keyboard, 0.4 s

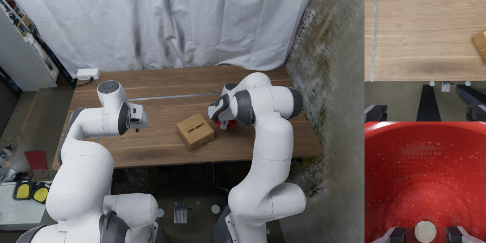R 234 1100 746, 2 100 -1, 28 0 96, 39. L -253 807 498, -3 100 4, 100 2 5, 78. Camera 1125, -2 83 55, 100 2 0

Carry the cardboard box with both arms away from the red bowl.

R> w1
